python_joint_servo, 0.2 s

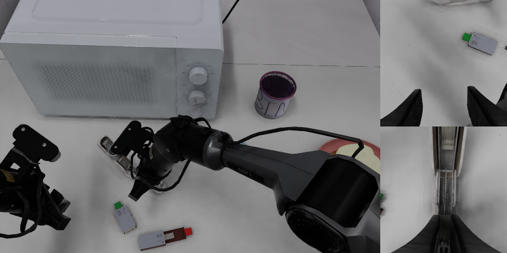R joints 48 128 -94 4 40 -15, 326 87 46, 16 31 -94, 88 -48 -1, 10. L joints -12 67 -38 -10 48 30, 222 236 156, 29 -19 -94, -56 -83 -1, 43. Camera 5 6 708, 56 -1 -83, 1 -100 2
right.servo_j([0.845, 2.226, -1.640, 0.062, 0.701, -0.269])
right.gripper.move(0.010)
left.servo_j([-0.215, 1.170, -0.663, -0.178, 0.846, 0.521])
left.gripper.move(0.043)

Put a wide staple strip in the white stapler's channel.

right.servo_j([0.850, 2.225, -1.640, 0.047, 0.708, -0.246])
right.gripper.move(0.020)
left.gripper.move(0.044)
